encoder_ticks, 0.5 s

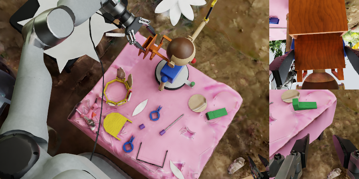R joints 20 14 -97 83 66 11 -31, 474 -343 152, 47 56 -68, 76 -64 0, 41. L joints 162 53 -73 -32 88 33 -76, 579 262 187, 6 -83 -56, 100 8 -1, 78. Camera 158 -1 1275, 20 16 -97, 64 -77 0
2280,2205,942,2996,2804,2175,1700,41,3896,2656,1219,1685,3046,2419,1184,78

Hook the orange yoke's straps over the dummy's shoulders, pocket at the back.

2280,2205,942,2996,2804,2175,1700,40,3905,2664,1211,1680,3038,2421,1193,36
